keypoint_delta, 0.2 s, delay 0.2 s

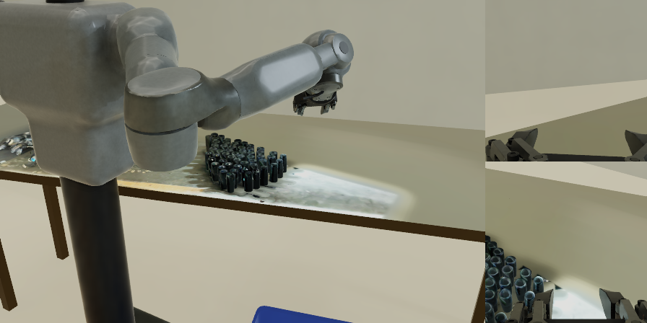R 168 333 1048, 6 59 80, 100 -8 -2, 48. L -475 343 1516, 65 27 71, 73 1 -68, 89. Camera 569, 0 40 91, 100 0 0

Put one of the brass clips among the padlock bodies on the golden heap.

R488491591503544445405541471
